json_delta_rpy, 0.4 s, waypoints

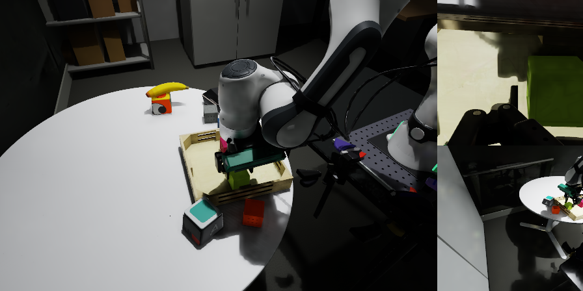R 527 -168 49, 0 -1 -100, 99 -12 0, 72. Camera 801 263 653, -31 -65 -70, -90 44 0

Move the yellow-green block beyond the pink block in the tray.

{"arm": {"position": {"x": 1.0, "y": 0.0, "z": -8.4}, "rotation": {"roll": 0.4, "pitch": -0.2, "yaw": 0.5}, "grip": 0.37}}
